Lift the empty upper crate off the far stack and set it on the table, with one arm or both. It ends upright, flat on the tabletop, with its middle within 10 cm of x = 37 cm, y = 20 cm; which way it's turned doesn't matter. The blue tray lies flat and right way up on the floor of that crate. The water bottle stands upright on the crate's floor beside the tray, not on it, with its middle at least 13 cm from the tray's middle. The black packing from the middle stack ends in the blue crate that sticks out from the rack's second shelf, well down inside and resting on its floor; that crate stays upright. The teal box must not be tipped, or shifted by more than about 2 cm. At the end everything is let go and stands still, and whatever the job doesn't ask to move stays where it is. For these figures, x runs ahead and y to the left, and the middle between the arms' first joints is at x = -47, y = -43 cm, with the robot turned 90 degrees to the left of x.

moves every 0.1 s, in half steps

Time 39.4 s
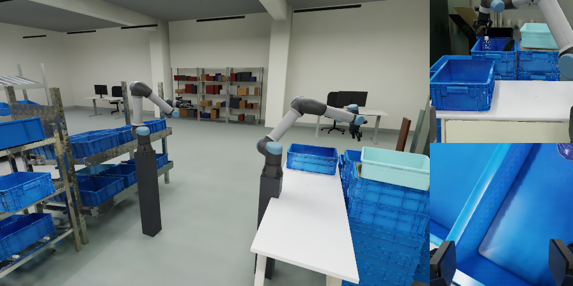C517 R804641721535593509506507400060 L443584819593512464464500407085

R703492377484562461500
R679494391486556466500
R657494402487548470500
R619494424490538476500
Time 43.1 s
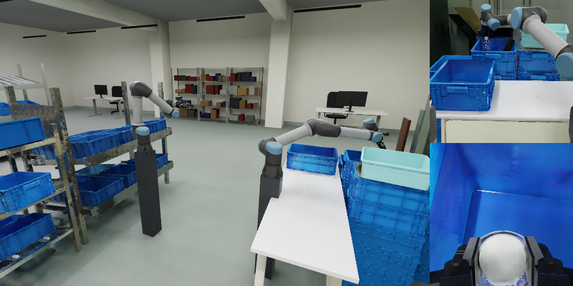C517 R848660698552584486473500404028 L443584819593512464464500407085

R471372515
R462334520
R454302521
R450282522
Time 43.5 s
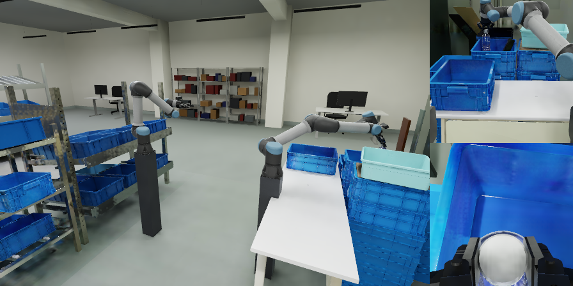C517 R845644700552584486473500404028 L443584819593512464464500407085

R439290529
R428304536
R413346548
R401384557
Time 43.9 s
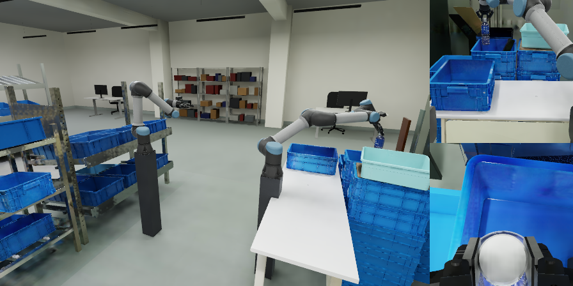C517 R837622704552584486473500404028 L443584819593512464464500407085

R406426555
R417456549
R442474534
R462482523
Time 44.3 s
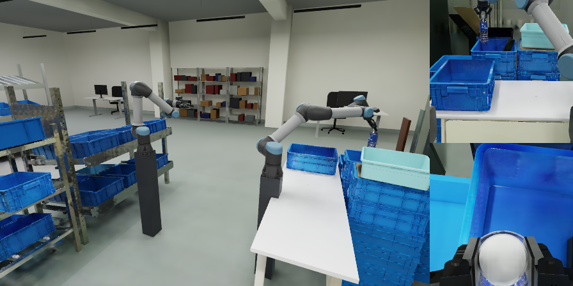C517 R827617710552584486473500404028 L443584819593512464464500407085

R479486513
R487488507
R493488504
R495488503
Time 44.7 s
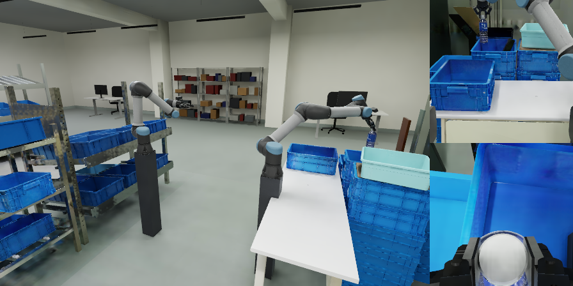C517 R826616711552584486473500404028 L443584819593512464464500407085

R497488503
R499490502
R498494500
hold
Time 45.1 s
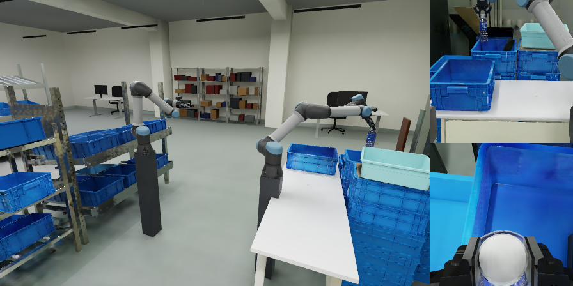C517 R825615711552584486473500404028 L443584819593512464464500407085

hold
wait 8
R491502506
R482502512
R452502532
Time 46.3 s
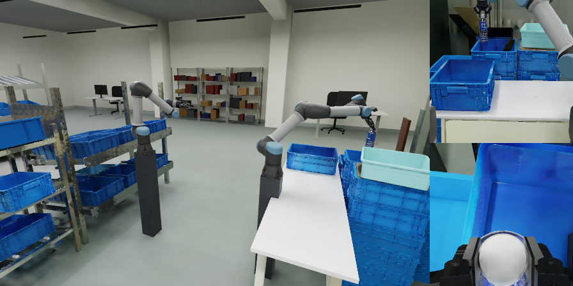C517 R824615712552584486473500404028 L443584819593512464464500407085

R426498551
R385496579
R354494601
R325494618
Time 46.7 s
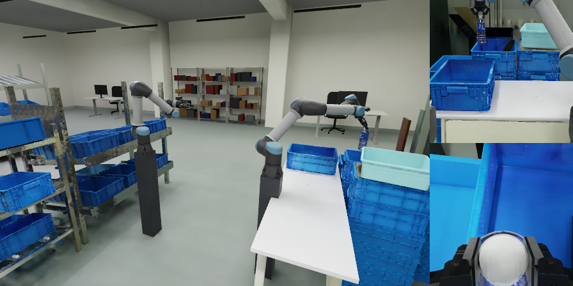C517 R812616720552584486473500404028 L443584819593512464464500407085

R309494628
R298494635
R294494636
R296500636
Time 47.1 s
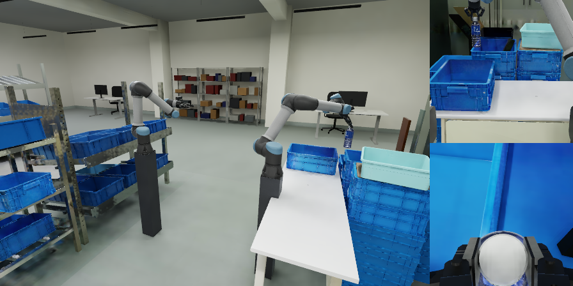C517 R789615736552584486473500404028 L443584819593512464464500407085

R301506632
R322536617
R342564604
R378608581
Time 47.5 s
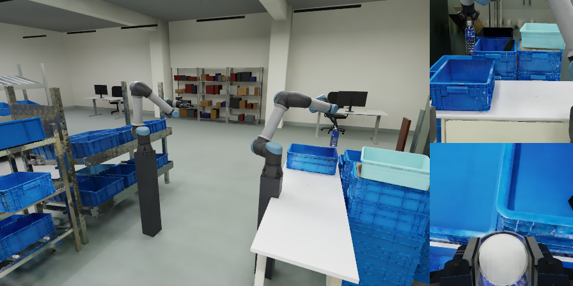C517 R767619751552584486473500404028 L443584819593512464464500407085

R408644561
R438676540
R459700526
R477706514
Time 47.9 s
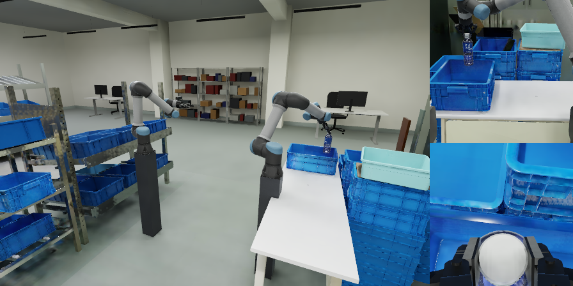C517 R759639756552584486473501404028 L443584819593512464464500407085

R485706508
R493686504
R495666503
R496630501
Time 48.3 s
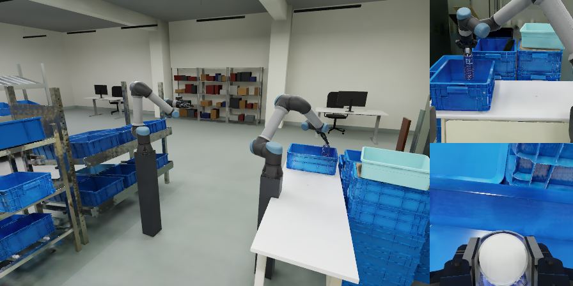C517 R758661757552584486473501404028 L443584819593512464464500407085

R496600501
R496570501
R498548500
R498530500500500500529
